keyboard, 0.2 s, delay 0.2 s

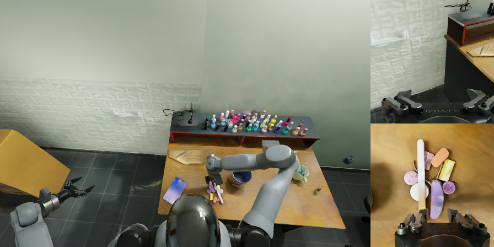R 141 1217 440, 0 100 1, -97 0 -25, 37. L -587 988 376, 39 57 72, 88 0 -47, 102. Camera 1272, -2 78 62, 100 3 0

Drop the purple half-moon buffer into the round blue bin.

R> d1 f13 s1
